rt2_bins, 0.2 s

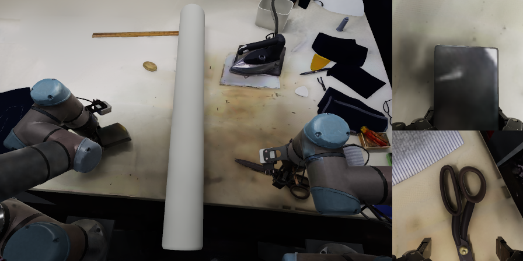R 278 -231 59, 0 0 -100, -88 47 0, 87. L 351 412 38, 0 0 -100, 91 42 0, 77. Camera 73 -1 773, 42 8 -90, 9 -99 -5

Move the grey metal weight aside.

0 128 128 128 128 128 128 0 122 121 128 128 128 111 147
